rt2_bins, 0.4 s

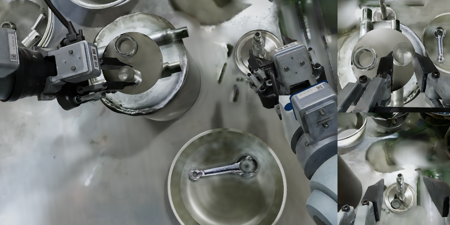R 465 -208 207, 71 29 -65, 38 -93 0, 54. L 411 -3 276, 12 -55 -82, -98 -21 0, 24. Camera 300 -194 880, 9 21 -97, 2 -98 -21

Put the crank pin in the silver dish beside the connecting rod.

0 128 128 128 128 128 128 116 128 128 140 128 128 128 255
